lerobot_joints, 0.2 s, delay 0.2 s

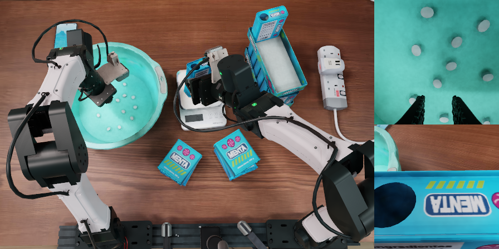R joints 33 97 58 2 -6 13, 394 15 144, 61 51 -60, 46 -85 -25, 79. L joints 7 116 83 -54 3 53, 385 290 51, 6 -7 -100, -71 -71 0, 22. Camera 25 43 903, 30 1 -95, -1 -100 -2
{"right_j1.pos": 32.5, "right_j2.pos": 97.1, "right_j3.pos": 58.3, "right_j4.pos": 1.8, "right_j5.pos": -6.0, "right_j6.pos": 13.1, "right_grip.pos": 90, "left_j1.pos": 6.7, "left_j2.pos": 116.1, "left_j3.pos": 82.8, "left_j4.pos": -53.5, "left_j5.pos": 3.3, "left_j6.pos": 52.5, "left_grip.pos": 25}

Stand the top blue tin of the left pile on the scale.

{"right_j1.pos": 31.7, "right_j2.pos": 103.1, "right_j3.pos": 50.2, "right_j4.pos": 25.8, "right_j5.pos": 0.4, "right_j6.pos": 1.1, "right_grip.pos": 43, "left_j1.pos": 6.7, "left_j2.pos": 116.0, "left_j3.pos": 82.8, "left_j4.pos": -53.5, "left_j5.pos": 3.3, "left_j6.pos": 52.5, "left_grip.pos": 25}
